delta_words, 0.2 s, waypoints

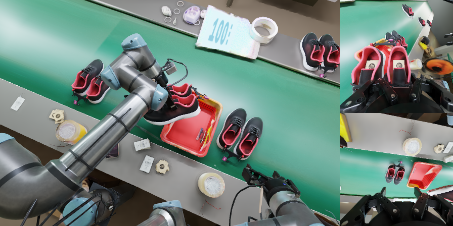R 317 668 7, 13 87 48, -97 0 25, 88. L 16 755 287, 45 79 -42, 19 -54 -82, 74. Camera 1025, 0 95 31, 100 0 0

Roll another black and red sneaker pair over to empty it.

R right 0 tipaway 0 L right 39 up 8 near 26 tipnear 9 ccw 9 tipright 2 close 39
